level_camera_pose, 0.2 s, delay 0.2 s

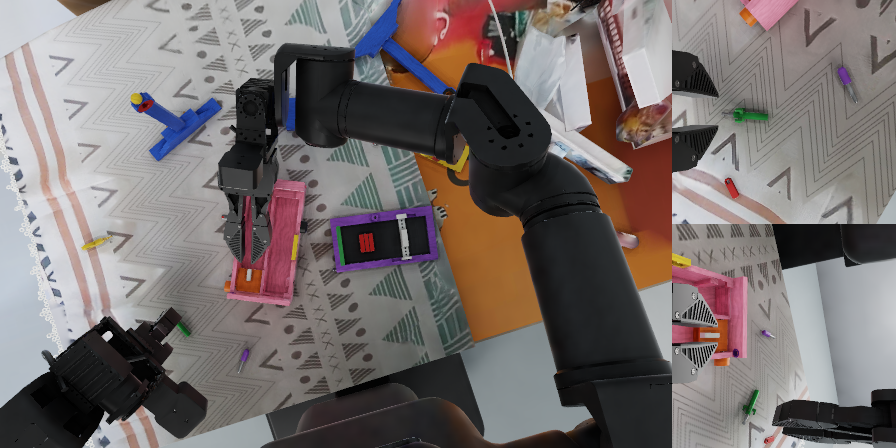R -139 729 -50, -11 50 -86, -99 -1 12, 15. L -278 715 -168, -15 99 7, -74 -6 -67, 27. Camera 808, 1 100 -1, 100 -1 0
R465682237489550414401499512015 L430679208485599507426494433027

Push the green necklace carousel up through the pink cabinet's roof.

R465682237489550414401499512016 L433682202489599509423497437028
